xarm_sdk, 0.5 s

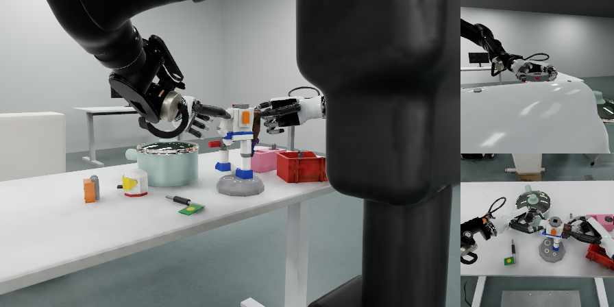R 379 -80 190, 20 96 20, 98 -20 -1, 25, tips -67 134 179, -67 174 195, -65 125 142, -84 131 131, -103 137 119. L 396 5 191, -21 -98 0, 98 -21 0, 26, tips 38 113 195, 42 173 210, 45 124 155, 66 127 146, 87 134 139. Camera -271 556 254, 75 -64 -18, -65 -76 0
right.set_servo_cartesian([378.6, -79.9, 190.2, -3.8, -78.2, -97.7])
right.set_gripper_position(239)
right.move_thumb(-67.0, 133.5, 179.1)
right.move_index(-67.3, 173.9, 195.1)
right.move_middle(-65.3, 125.0, 142.5)
right.move_ring(-83.8, 131.0, 130.5)
right.move_little(-102.5, 137.3, 119.5)
left.set_servo_cartesian([396.4, 4.7, 190.6, -11.6, 89.9, -113.7])
left.set_gripper_position(234)
left.move_thumb(38.1, 113.4, 194.9)
left.move_index(41.5, 173.0, 209.5)
left.move_middle(45.5, 124.3, 154.6)
left.move_ring(66.3, 127.3, 145.7)
left.move_little(86.9, 134.1, 139.3)

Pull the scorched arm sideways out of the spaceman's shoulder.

right.set_servo_cartesian([374.1, -96.9, 189.1, -4.4, -78.2, -97.1])
right.set_gripper_position(0)
right.move_index(-67.4, 173.2, 195.1)
left.set_servo_cartesian([395.4, 4.2, 191.3, -43.4, 89.8, -145.6])
left.set_gripper_position(0)
left.move_index(41.6, 172.3, 209.5)
